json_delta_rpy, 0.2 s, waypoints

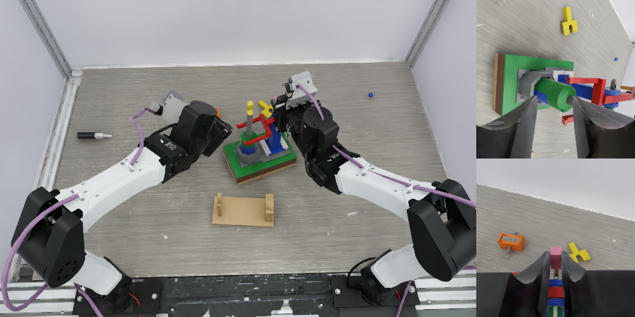R 404 -87 236, 94 34 -5, 34 -94 0, 11. L 353 51 187, 79 -20 -57, 33 -65 69, 36. Camera -182 16 959, 51 -1 -86, -3 -100 -1

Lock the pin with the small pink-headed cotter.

{"right": {"position": {"x": -1.0, "y": 2.9, "z": -5.6}, "rotation": {"roll": -0.7, "pitch": 0.6, "yaw": 0.5}, "grip": 0.01}, "left": {"position": {"x": -0.3, "y": -0.3, "z": -0.4}, "rotation": {"roll": -0.1, "pitch": 0.1, "yaw": -0.2}}}
